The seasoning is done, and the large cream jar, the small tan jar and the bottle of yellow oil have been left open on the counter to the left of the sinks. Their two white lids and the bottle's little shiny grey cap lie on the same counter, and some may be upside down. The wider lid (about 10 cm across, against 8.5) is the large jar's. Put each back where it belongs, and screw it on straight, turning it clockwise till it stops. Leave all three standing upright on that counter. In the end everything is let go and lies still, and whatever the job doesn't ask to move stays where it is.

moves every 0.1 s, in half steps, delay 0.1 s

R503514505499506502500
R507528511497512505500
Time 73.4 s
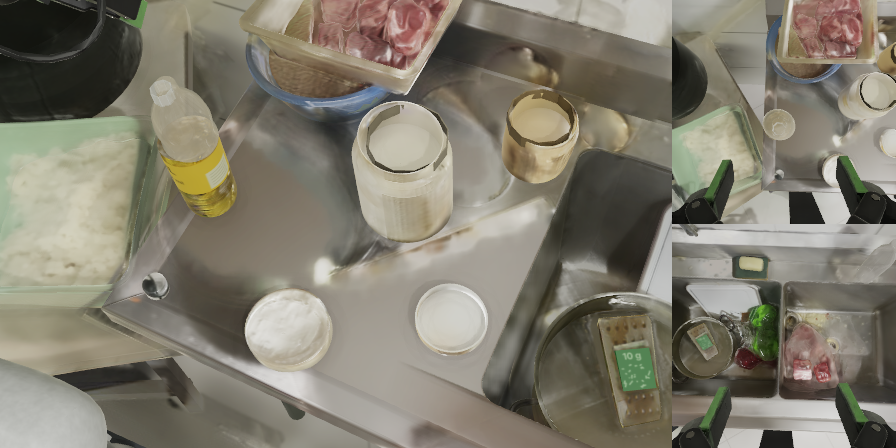C559 R638624292518588544593499463091e568578159 L437621380518587545592501462091e395577235

R517560525494528510500
R526586539491542515500
R539624556486560520500
R546650567482572525500
R550670578479582530500
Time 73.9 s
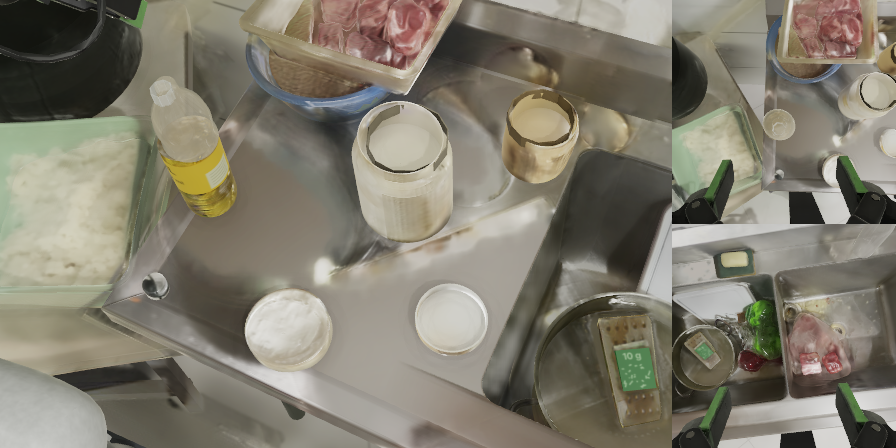C559 R641637296520591536583504444091e570569171 L437621380518587545592501462091e395577235

R554678583478586534500
R543678590480584534500
R533676597482582533500
R493672595486568526500
R459666591490556519500
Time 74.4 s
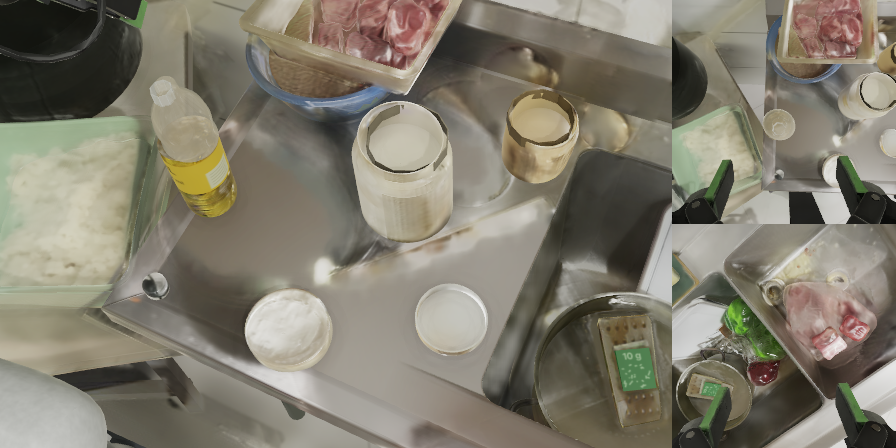C559 R647670307515598513542506409091e583552208 L437621380518587545592501462091e395577235

R411636572497528505500
R377606553502508493500
R347564530510484481500
R329534510514468474500
R317512492517456469500
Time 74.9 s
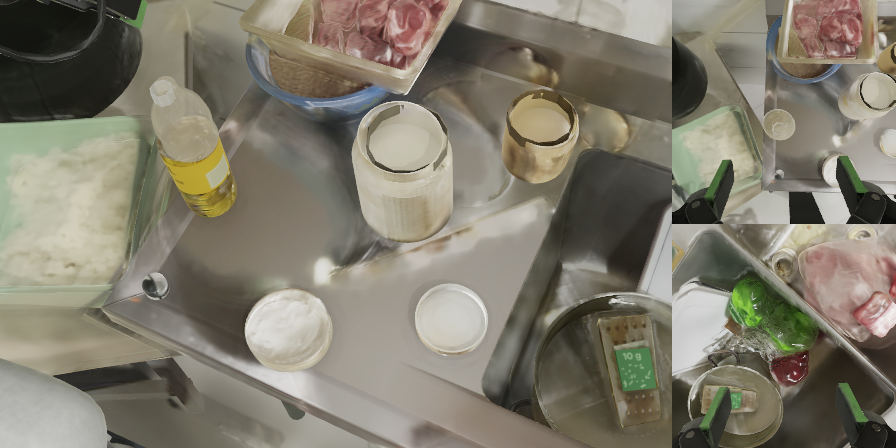C559 R627696319515598509532504405091e596553232 L437621380518587545592501462091e395577235

R316500480518450467500
R323490476520448464500
R329484477522446464500
R334482480521446462500
R339484483521446460500
